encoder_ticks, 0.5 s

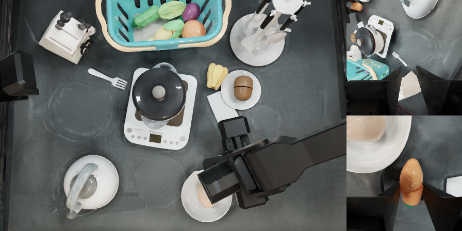R joints 20 112 76 -54 0 13, -139 -137 17, 0 0 -100, 98 17 0, 31. L joints 5 50 57 -72 0 83, 11 270 183, 2 -42 -91, -17 89 -42, 25. Camera -110 9 706, 12 -1 -99, -6 -100 0
2279,3328,2913,1438,2047,2197,31,2107,2621,2696,1233,2044,2989,25

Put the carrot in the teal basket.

2278,3315,2947,1391,2047,2197,26,2107,2621,2696,1233,2044,2989,25
